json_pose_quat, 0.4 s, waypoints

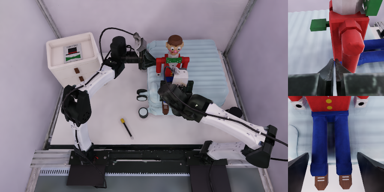R 247 -132 281, 90 -2 -43, -2 -100 0, 84. L 388 -57 324, 0 -100 -3, -100 0 -4, 0. Camera -198 -24 971, 52 4 -85, 1 -100 -4
{"right": {"position": [0.247, -0.132, 0.281], "rotation": [0.005, 0.847, -0.009, 0.531], "gripper": 0.084}, "left": {"position": [0.388, -0.057, 0.324], "rotation": [0.484, 0.497, -0.516, 0.503], "gripper": 0.000}}

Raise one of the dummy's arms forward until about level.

{"right": {"position": [0.247, -0.130, 0.278], "rotation": [0.005, 0.847, -0.003, 0.531], "gripper": 0.045}, "left": {"position": [0.394, -0.064, 0.310], "rotation": [0.490, 0.513, -0.506, 0.491]}}
